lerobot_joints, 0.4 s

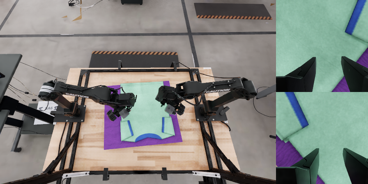R joints 0 81 65 -55 -3 -62, -3 -151 164, -5 32 -95, 48 84 26, 31. L joints -4 95 78 -52 0 50, -24 84 162, -2 -34 -94, -59 76 -27, 31. Camera -253 8 928, 42 0 -91, -1 -100 -1
{"right_j1.pos": -0.1, "right_j2.pos": 81.0, "right_j3.pos": 65.0, "right_j4.pos": -54.9, "right_j5.pos": -3.1, "right_j6.pos": -61.8, "right_grip.pos": 38, "left_j1.pos": -3.9, "left_j2.pos": 94.8, "left_j3.pos": 77.5, "left_j4.pos": -52.3, "left_j5.pos": -0.1, "left_j6.pos": 50.0, "left_grip.pos": 39}

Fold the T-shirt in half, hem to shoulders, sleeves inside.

{"right_j1.pos": -4.3, "right_j2.pos": 81.3, "right_j3.pos": 65.1, "right_j4.pos": -55.1, "right_j5.pos": -3.9, "right_j6.pos": -60.2, "right_grip.pos": 40, "left_j1.pos": -0.5, "left_j2.pos": 93.6, "left_j3.pos": 76.0, "left_j4.pos": -51.9, "left_j5.pos": 0.2, "left_j6.pos": 48.4, "left_grip.pos": 40}
